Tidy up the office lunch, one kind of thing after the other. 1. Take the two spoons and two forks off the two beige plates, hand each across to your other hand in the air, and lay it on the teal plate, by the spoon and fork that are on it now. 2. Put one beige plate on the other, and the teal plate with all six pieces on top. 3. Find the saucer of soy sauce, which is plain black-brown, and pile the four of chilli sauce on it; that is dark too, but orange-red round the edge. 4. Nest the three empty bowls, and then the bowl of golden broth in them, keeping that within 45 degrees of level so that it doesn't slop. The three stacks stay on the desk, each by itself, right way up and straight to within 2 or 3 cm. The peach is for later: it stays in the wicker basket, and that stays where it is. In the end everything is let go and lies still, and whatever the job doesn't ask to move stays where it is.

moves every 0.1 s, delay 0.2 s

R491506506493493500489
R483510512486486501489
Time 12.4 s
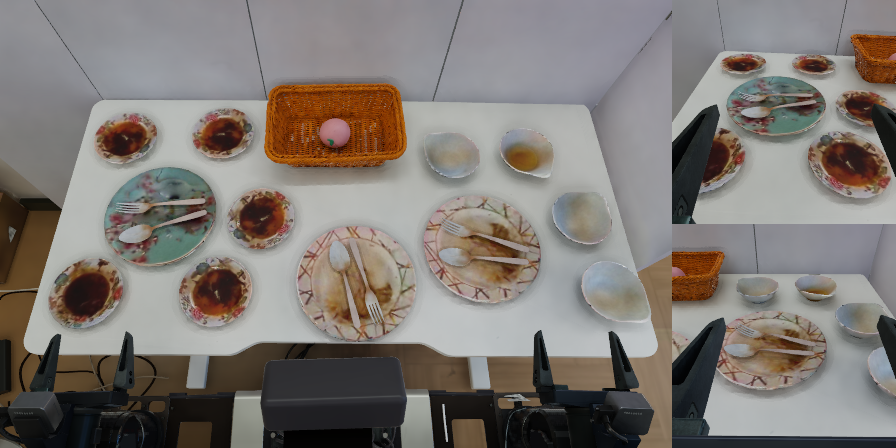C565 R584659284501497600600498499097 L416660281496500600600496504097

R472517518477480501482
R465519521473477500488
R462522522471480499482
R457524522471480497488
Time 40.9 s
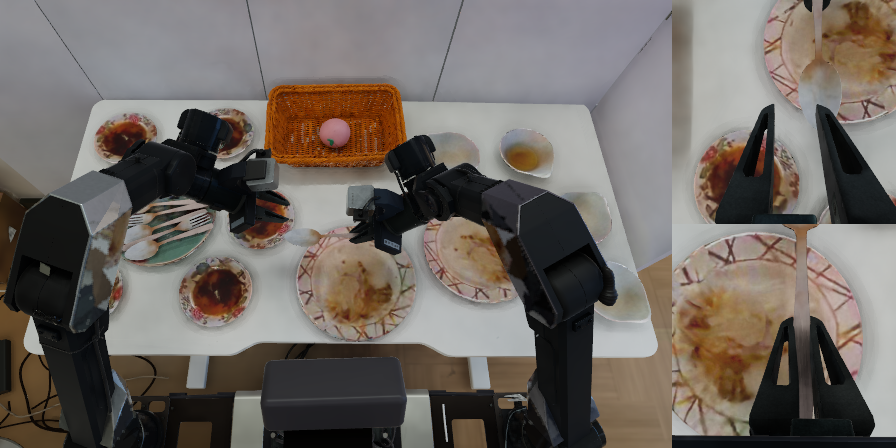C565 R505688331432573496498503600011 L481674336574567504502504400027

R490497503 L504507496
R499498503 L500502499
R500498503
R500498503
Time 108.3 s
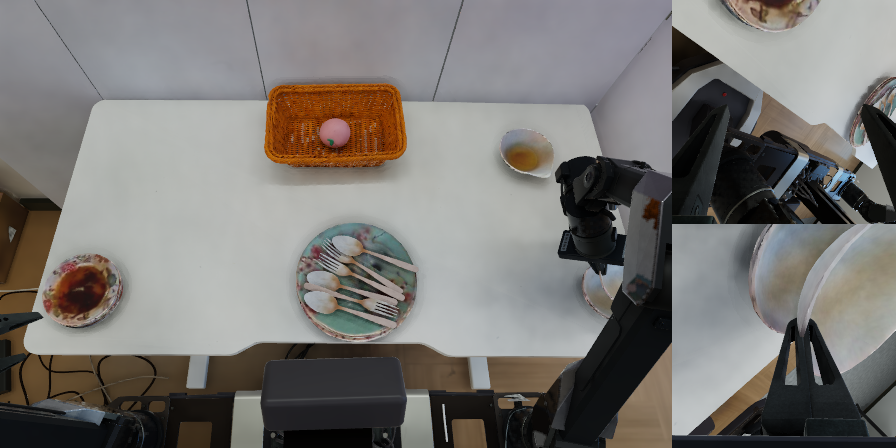C565 R619692318551583477576444466002 L382679284539579548550438561084

R500503500
R501505500
R501514500
R500522500
R499522498498500500509
R499517498
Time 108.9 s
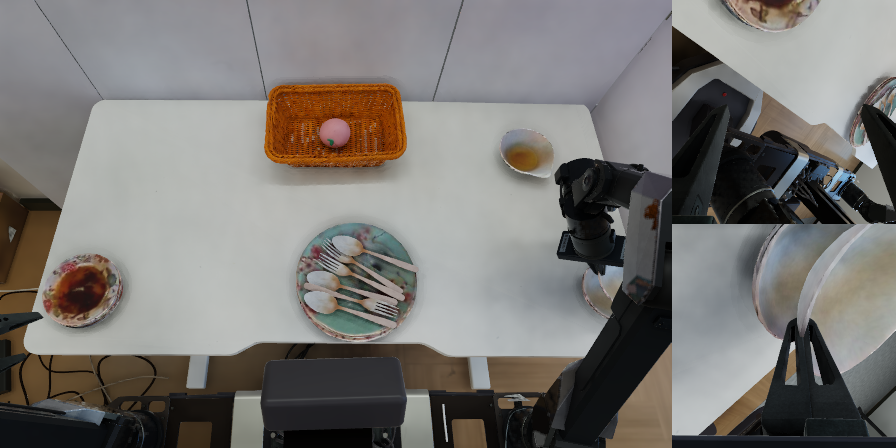C565 R620695318551583478575444465002 L382679284539579548550438561084

R502507499499500500514
R504501498500500500510
R501495499500500500506
R498493501
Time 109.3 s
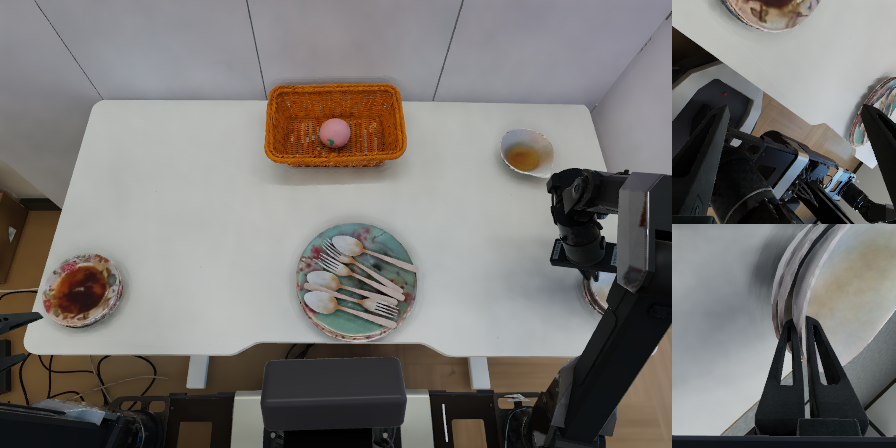C565 R620701317551582476576443467010 L382679284539579548550438561084

R493488504
R491484508
R488477510
R488472511
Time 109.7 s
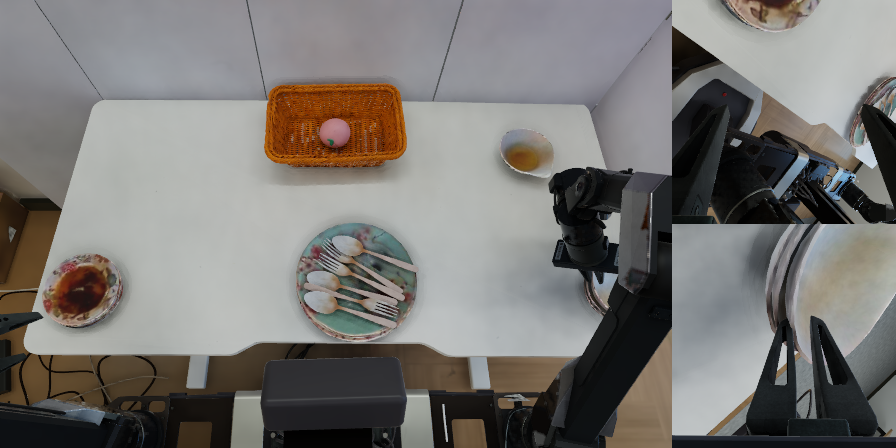C565 R619698316551582474575443468013 L382679284539579548550438561084

R485477522503492502500
R481484534503485504500
R477494546503476506508
R476500553502471506508
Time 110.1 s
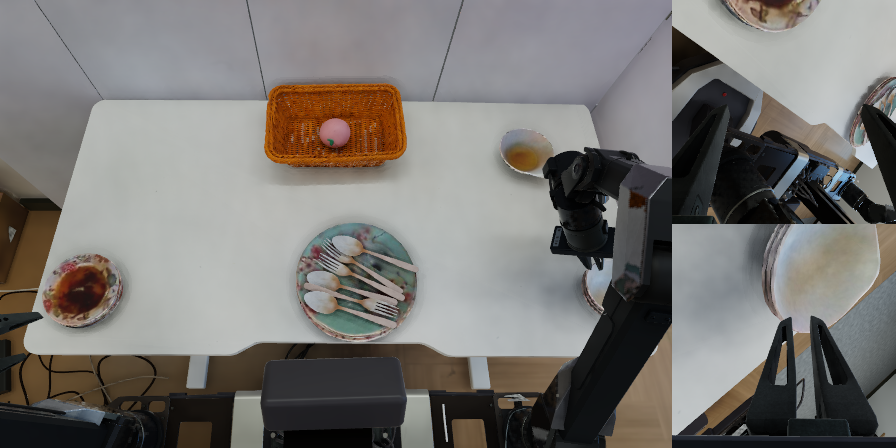C565 R615690321552583478578444472013 L382679284539579548550438561084

R475507560502467505509
R473511564503464504505
R473512566504464502507
R473513565503465501505
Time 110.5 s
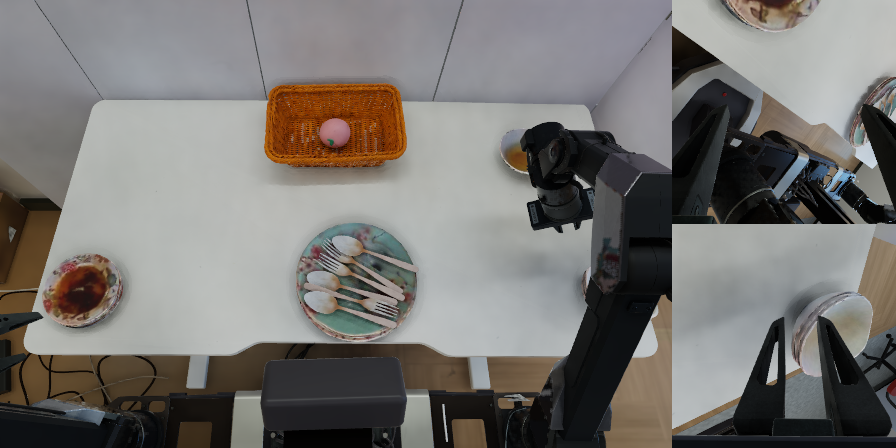C565 R606690341550586500586450508022 L382679284539579548550438561084

R475513561503467499500
R477513558504469497500
R480511547505475497500
R482509539505481497500
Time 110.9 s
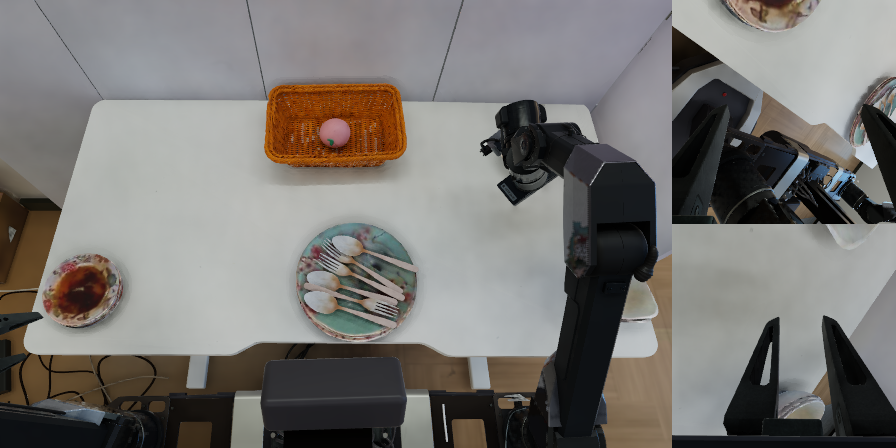C565 R596695364544586526571449547028 L382679284539579548550438561084

R489505522503490499500
R494501510502497501500
R497499503
R497498503
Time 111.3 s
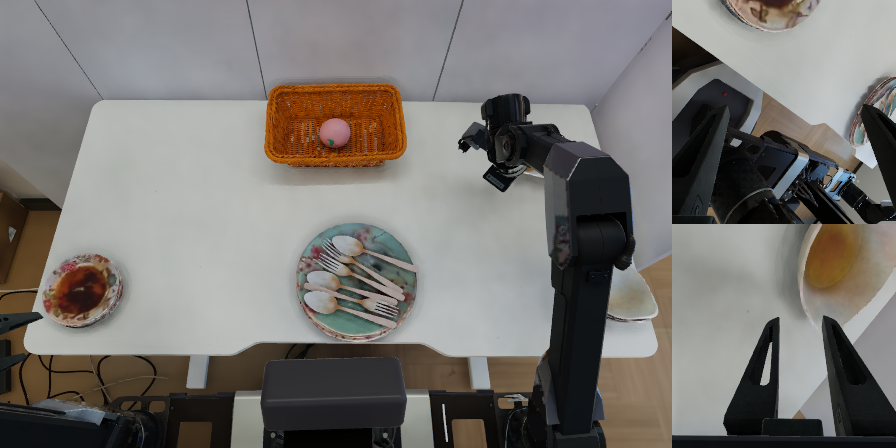C565 R591698376540583539558444559028 L382679284539579548550438561084

R497498503
R497498503
R498498502
hold
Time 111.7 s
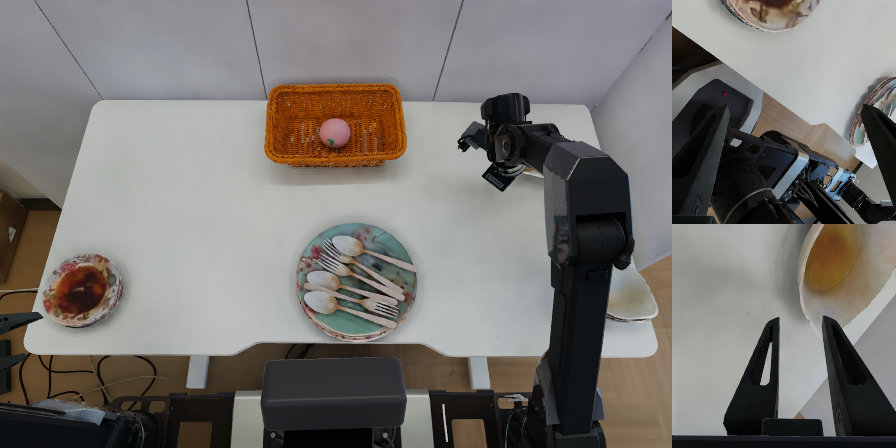C565 R591698376540583539558444559028 L382679284539579548550438561084

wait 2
R500502502
R501505503
R504513507
R508520509
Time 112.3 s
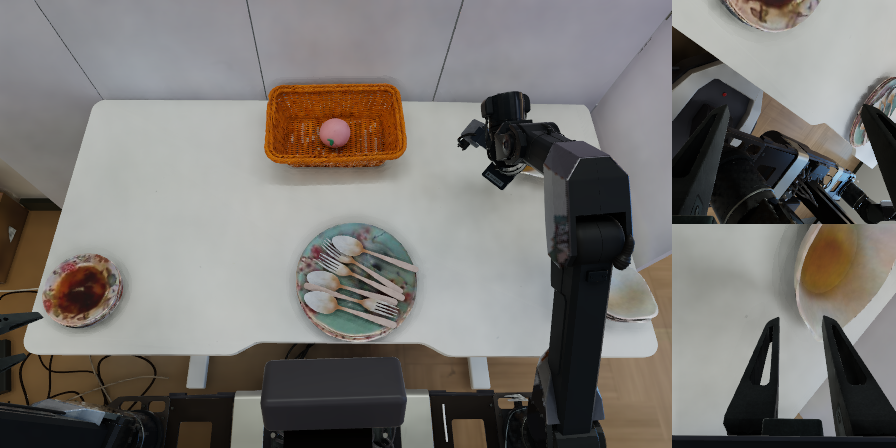C565 R590698377539583540558444559028 L382679284539579548550438561084

R509524510499500499495
R512524510499500499495
R509517508500500500495
R507512505
